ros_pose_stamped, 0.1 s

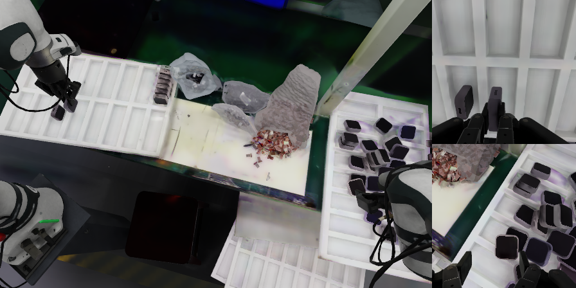R 590 -361 128, 27 33 -91, 79 -61 2, 66. L 310 538 86, -21 -8 -97, 47 -88 -3, 16. Camera 245 -95 853, 27 20 -94, 58 -81 0
right_pose: {position: {x: 0.5902, y: -0.3611, z: 0.1279}, orientation: {x: -0.874, y: -0.434, z: -0.200, w: 0.087}}
right_gripper: {position: 0.0658}
left_pose: {position: {x: 0.3099, y: 0.5381, z: 0.0855}, orientation: {x: 0.964, y: 0.241, z: -0.112, w: 0.015}}
left_gripper: {position: 0.0157}

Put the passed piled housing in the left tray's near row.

right_pose: {position: {x: 0.5992, y: -0.3729, z: 0.0965}, orientation: {x: -0.885, y: -0.416, z: -0.195, w: 0.075}}
right_gripper: {position: 0.0656}
left_pose: {position: {x: 0.2996, y: 0.5264, z: 0.0625}, orientation: {x: 0.966, y: 0.227, z: -0.119, w: 0.028}}
left_gripper: {position: 0.0003}
